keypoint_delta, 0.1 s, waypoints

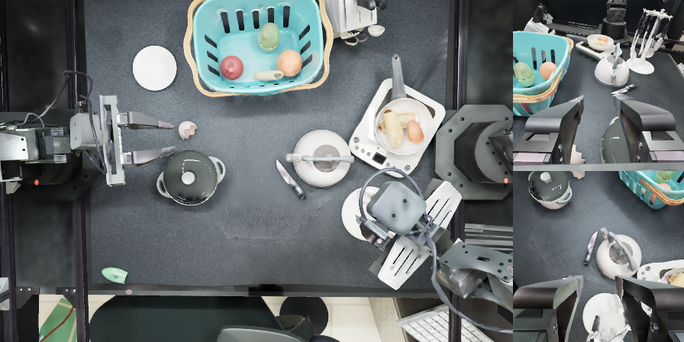R 157 544 -85, -42 87 24, 58 6 81, 31. L -171 624 28, 94 33 6, 11 -13 -99, 32. Camera 803, -3 100 -5, 100 3 0

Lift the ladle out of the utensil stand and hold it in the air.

R547494462502498512497496504 L536458502500499504501499495
